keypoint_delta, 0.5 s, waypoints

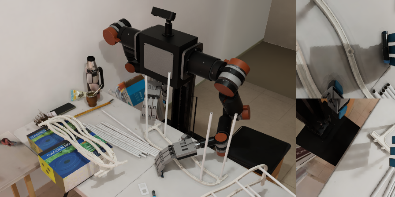R 72 1279 1778, 9 97 22, 71 -22 67, 142, tips -102 -34 149, -166 -203 125, -134 -219 125, -105 -236 124. L 171 1348 1336, 12 99 3, -75 11 -65, 143, tips -104 37 147, -156 204 127, -126 219 127, -94 233 127. Camera 1380, 0 56 83, 100 0 0

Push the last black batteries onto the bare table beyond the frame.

R500500500500500500500500500t500500500i500500500m500499500r500500500 L494498498504500502498501496t500500500m500500500r500500500
